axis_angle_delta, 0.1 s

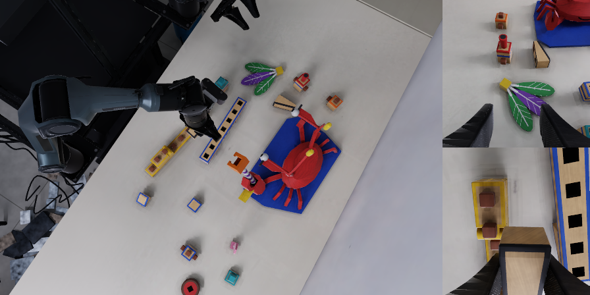R 263 -22 105, 1 0 -100, 98 -18 1, 31. L 232 279 203, 77 -7 -63, -10 -99 -1, 41. Camera 453 -195 964, -12 18 -98, 84 55 0

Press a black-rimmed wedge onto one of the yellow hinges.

right position: -0.9 1.8 0.3; rotation: 0.38 0.39 0.84 1.1; gripper: 0.0
left position: 0.0 0.0 0.0; rotation: 0.19 0.97 -0.16 0.1; gripper: 4.2
